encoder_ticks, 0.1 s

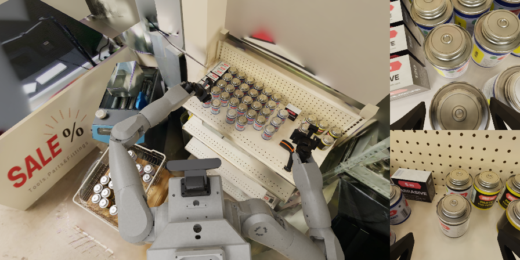R joints 36 -47 -42 127 -79 -35 -46, 436 -623 137, 75 -51 -42, -56 -83 1, 89. L joints 86 20 -94 -66 73 41 18, 783 -110 94, 35 -56 -75, -87 -50 -3, 67. Camera -104 -5 1197, 50 -1 -87, -6 -100 -2
2463,1511,1571,3489,1150,1645,1525,89,3025,2278,982,1300,2877,2511,2252,67

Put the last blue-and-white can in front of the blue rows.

2463,1511,1571,3489,1150,1645,1525,90,3035,2287,984,1287,2879,2525,2255,68
